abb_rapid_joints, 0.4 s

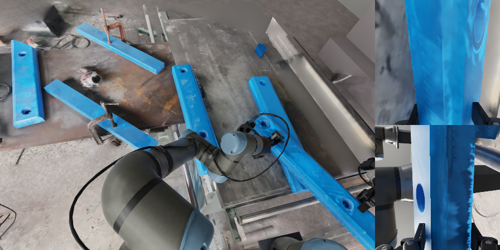R joints -143 -118 -103 -113 99 -85, 110 -666 81, -38 82 -43, 18 -39 -90, 52. L joints -139 -147 -75 4 63 -80, 395 -471 75, 14 -83 -53, 23 -50 84, 61. Camera 94 30 799, 52 -18 -84, -19 -98 9
T_ROB_R: MoveAbsJ [-142.7,-118.2,-103.5,-113.2,99.5,-85.2], vmax, fine, tool0;
T_ROB_R: g_MoveTo 52.3;
T_ROB_L: MoveAbsJ [-139.1,-147.0,-75.1,4.3,63.1,-80.2], vmax, fine, tool0;
T_ROB_L: g_MoveTo 60.6;

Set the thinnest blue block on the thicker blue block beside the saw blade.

T_ROB_R: MoveAbsJ [-142.8,-115.6,-102.0,-117.2,99.5,-85.2], vmax, fine, tool0;
T_ROB_R: g_MoveTo 12.5;
T_ROB_L: MoveAbsJ [-139.1,-144.0,-75.2,1.9,63.0,-80.1], vmax, fine, tool0;
T_ROB_L: g_MoveTo 20.6;
